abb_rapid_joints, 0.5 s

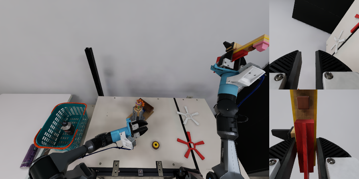R joints -12 69 -89 69 -12 -57, 351 -397 632, 81 -35 48, -25 -93 -27, 31. L joints -39 74 -29 45 -50 35, 211 -44 250, 33 -94 1, -36 -14 -92, 22. Camera -87 36 853, 70 -2 -71, 1 -100 3
T_ROB_R: MoveAbsJ [-12.3,68.7,-89.3,69.5,-11.8,-57.3], vmax, fine, tool0;
T_ROB_R: g_MoveTo 31.3;
T_ROB_L: MoveAbsJ [-39.1,73.9,-28.6,44.9,-50.1,35.1], vmax, fine, tool0;
T_ROB_L: g_MoveTo 22.3;

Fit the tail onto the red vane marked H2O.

T_ROB_R: MoveAbsJ [-3.7,71.1,-84.3,61.5,-14.5,-73.4], vmax, fine, tool0;
T_ROB_R: g_MoveTo 0.0;
T_ROB_L: g_MoveTo 21.1;
